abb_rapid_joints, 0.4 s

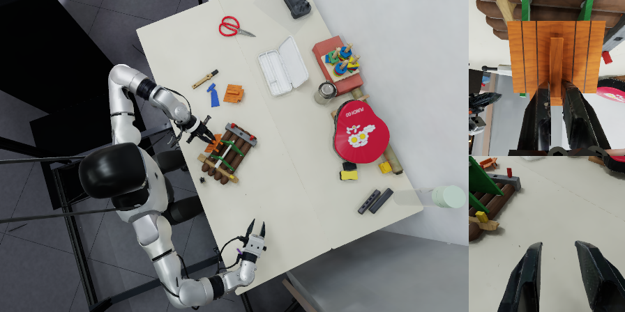R joints -23 -90 52 14 80 -26 51, 294 -250 120, 59 72 -37, 77 -64 0, 29. L joints -70 93 -64 -39 83 -35 -3, 250 79 132, 42 -56 -71, 77 63 -4, 9. Camera 240 -160 1040, 7 17 -98, 93 -37 0
T_ROB_R: MoveAbsJ [-22.6,-89.7,52.3,13.8,80.0,-26.0,50.7], vmax, fine, tool0;
T_ROB_R: g_MoveTo 29.0;
T_ROB_L: MoveAbsJ [-70.0,92.7,-64.2,-39.5,82.8,-34.9,-2.7], vmax, fine, tool0;
T_ROB_L: g_MoveTo 9.4;

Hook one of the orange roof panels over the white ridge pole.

T_ROB_R: g_MoveTo 29.5;
T_ROB_L: MoveAbsJ [-70.0,87.3,-64.2,-36.1,88.6,-35.5,-0.1], vmax, fine, tool0;
T_ROB_L: g_MoveTo 0.0;
